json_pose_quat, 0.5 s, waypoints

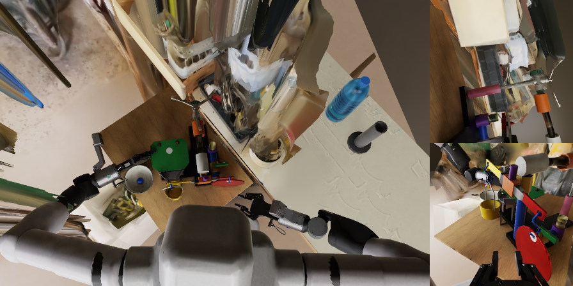R 203 -87 70, 33 91 -26, 94 -34 0, 24. L 371 218 54, 48 -87 5, -15 -3 99, 3. Camera 46 10 1223, 30 -1 -95, 3 -100 1
{"right": {"position": [0.203, -0.087, 0.070], "rotation": [0.349, -0.652, -0.454, -0.497], "gripper": 0.024}, "left": {"position": [0.371, 0.218, 0.054], "rotation": [0.685, 0.679, 0.122, 0.234], "gripper": 0.003}}

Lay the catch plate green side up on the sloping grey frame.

{"right": {"position": [0.203, -0.088, 0.071]}, "left": {"position": [0.371, 0.219, 0.054], "rotation": [0.685, 0.679, 0.121, 0.234], "gripper": 0.016}}
